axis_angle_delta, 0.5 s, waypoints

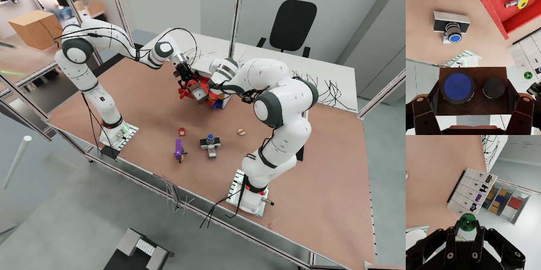R 378 -386 373, 12 -87 -48, 48 -37 80, 48. L 311 15 355, -27 -70 -66, 79 -55 26, 73. Camera -466 -403 1069, 53 25 -81, 43 -90 0

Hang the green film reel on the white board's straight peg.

right position: -3.7 -14.5 -12.0; rotation: -0.34 -0.85 -0.41 35.7; gripper: 0.8
left position: 0.0 0.0 0.0; gripper: 3.3
